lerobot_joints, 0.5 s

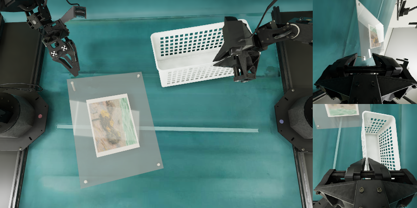R joints -34 -17 45 31 35 -64, 141 -157 135, 4 56 -82, 99 10 11, 2. L joints 67 6 39 139 -82 -121, 142 261 94, -65 -42 -63, -57 -27 78, 52. Camera -137 11 692, 27 1 -96, 0 -100 -1
{"right_j1.pos": -33.9, "right_j2.pos": -17.0, "right_j3.pos": 45.0, "right_j4.pos": 30.7, "right_j5.pos": 35.0, "right_j6.pos": -63.9, "right_grip.pos": 4, "left_j1.pos": 67.3, "left_j2.pos": 6.4, "left_j3.pos": 39.2, "left_j4.pos": 139.3, "left_j5.pos": -81.7, "left_j6.pos": -121.4, "left_grip.pos": 92}

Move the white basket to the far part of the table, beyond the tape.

{"right_j1.pos": -32.1, "right_j2.pos": -15.2, "right_j3.pos": 47.8, "right_j4.pos": 28.7, "right_j5.pos": 26.2, "right_j6.pos": -57.1, "right_grip.pos": 0, "left_j1.pos": 64.2, "left_j2.pos": 14.0, "left_j3.pos": 32.1, "left_j4.pos": 144.1, "left_j5.pos": -87.7, "left_j6.pos": -127.4, "left_grip.pos": 91}
